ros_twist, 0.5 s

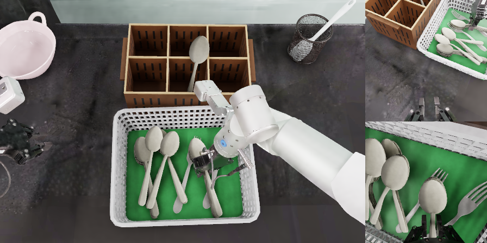R 415 -33 32, -10 28 -95, 32 -90 -30, 17. L 427 291 162, 34 -55 -76, -85 -52 0, 18. Camera 152 4 873, 41 2 -91, 2 -100 -1

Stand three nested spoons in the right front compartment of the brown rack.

right_twist: {linear: {x: 0.001, y: 0.001, z: -0.010}, angular: {x: 0.00, y: -0.01, z: 0.00}}
right_gripper: {position: 0.000}
left_twist: {linear: {x: 0.000, y: 0.000, z: 0.000}, angular: {x: 0.00, y: 0.00, z: 0.00}}
left_gripper: {position: 0.019}
